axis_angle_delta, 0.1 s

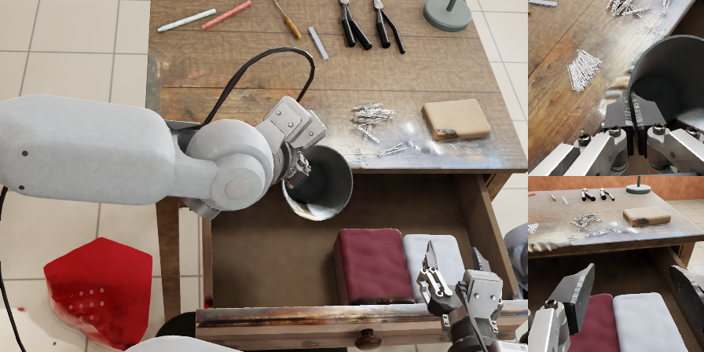R 510 -218 245, 95 15 -27, 16 -99 2, 64. L 594 34 255, 67 -18 -72, -48 -85 -23, 3. Camera 6 6 1005, 58 7 -81, 26 -96 10

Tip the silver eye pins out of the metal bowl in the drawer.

right position: -2.5 0.5 -1.8; rotation: -0.15 0.70 0.70 2.1; gripper: 6.4
left position: -1.8 0.4 -1.4; rotation: -0.61 0.77 0.16 6.2; gripper: 0.0
